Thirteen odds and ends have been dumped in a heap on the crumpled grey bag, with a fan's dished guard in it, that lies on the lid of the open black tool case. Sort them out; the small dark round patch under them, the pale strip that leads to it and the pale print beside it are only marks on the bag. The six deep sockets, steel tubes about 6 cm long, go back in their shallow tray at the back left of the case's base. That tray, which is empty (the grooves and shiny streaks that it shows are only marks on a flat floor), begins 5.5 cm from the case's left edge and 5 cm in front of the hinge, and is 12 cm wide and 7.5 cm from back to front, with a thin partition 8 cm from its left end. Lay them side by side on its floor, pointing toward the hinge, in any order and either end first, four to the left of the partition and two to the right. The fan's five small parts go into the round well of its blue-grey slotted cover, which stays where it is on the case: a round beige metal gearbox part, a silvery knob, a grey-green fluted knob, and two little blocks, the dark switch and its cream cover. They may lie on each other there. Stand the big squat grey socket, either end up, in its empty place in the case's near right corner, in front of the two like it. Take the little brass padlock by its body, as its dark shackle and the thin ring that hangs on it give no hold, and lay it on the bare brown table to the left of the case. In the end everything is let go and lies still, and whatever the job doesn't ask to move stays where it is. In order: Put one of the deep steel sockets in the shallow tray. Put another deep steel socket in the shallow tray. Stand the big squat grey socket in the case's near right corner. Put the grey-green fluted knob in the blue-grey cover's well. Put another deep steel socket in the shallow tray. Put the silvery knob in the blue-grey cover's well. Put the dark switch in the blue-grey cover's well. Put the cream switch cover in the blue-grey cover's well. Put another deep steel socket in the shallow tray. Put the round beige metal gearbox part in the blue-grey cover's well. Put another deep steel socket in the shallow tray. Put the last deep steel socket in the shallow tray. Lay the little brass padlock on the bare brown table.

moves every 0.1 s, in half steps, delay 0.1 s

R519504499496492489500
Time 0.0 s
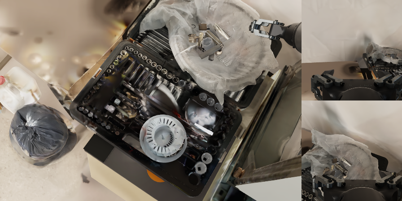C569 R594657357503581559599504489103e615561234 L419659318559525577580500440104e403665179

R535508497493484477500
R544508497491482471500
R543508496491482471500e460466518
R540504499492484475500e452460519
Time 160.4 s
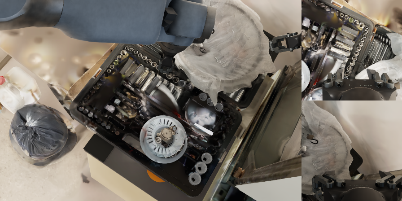C569 R612660355522583552592464519103e594548243 L538694353511597521512478597055e457574306

L519478525512468491491
L516480528509468490494
L520484522508468488491e522490491
L523484525510468487494e526490490
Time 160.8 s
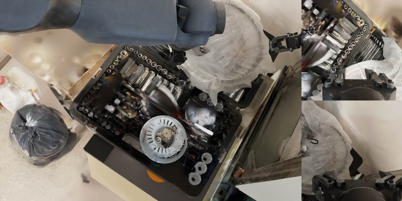C569 R612660355522583552592464519103e594548243 L543689358512594531483471594044e464568302

L523486525508468488491
L519488527507468486494
L524492523509470484495
L523498519509470484500
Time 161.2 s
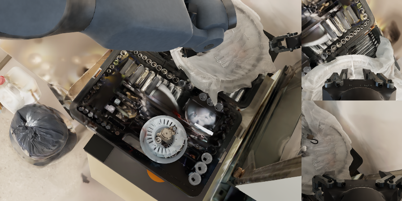C569 R612660355522583552592464519103e594548243 L547686364514590540458469585035e467568301

L525504518508470482500
L525508520509472479500
L523510519509472479500e492542523
L521510515508472482500e487554527
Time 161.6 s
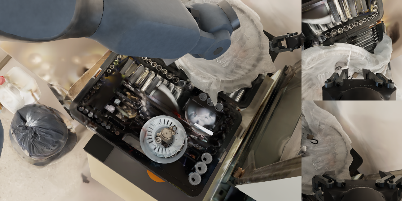C569 R612660355522583552592464519103e594548243 L552686369517585551436470571034e468572303

L522514513506472478500
L525514518508472477500
L521520520508472477500e496564523
L526524517507474475500e494576524
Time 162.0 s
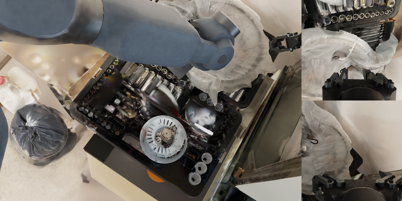C569 R612660355522583552592464519103e594548243 L557688373519578560419478554034e468583307

L525534518505474474500
L524532523506476476500
L525532525507476475500e507574512
L521532526506476476500e504580511
